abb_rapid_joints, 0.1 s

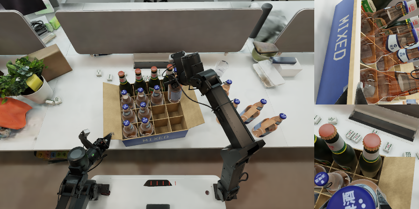R joints 26 112 126 -59 0 0, 469 -84 299, 63 30 -72, 42 -91 0, 41. L joints -6 19 14 -15 17 -55, 235 226 154, 84 -40 -37, 9 -56 82, 4. Camera -8 2 896, 48 0 -87, 0 -100 0
T_ROB_R: MoveAbsJ [25.6,112.1,125.6,-58.5,0.2,0.5], vmax, fine, tool0;
T_ROB_R: g_MoveTo 41.2;
T_ROB_L: MoveAbsJ [-5.9,19.1,13.6,-14.6,17.4,-54.8], vmax, fine, tool0;
T_ROB_L: g_MoveTo 4.1;

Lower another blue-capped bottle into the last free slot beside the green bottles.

T_ROB_R: MoveAbsJ [25.6,110.4,123.4,-52.4,0.0,0.1], vmax, fine, tool0;
T_ROB_R: g_MoveTo 0.0;
T_ROB_L: g_MoveTo 0.0;
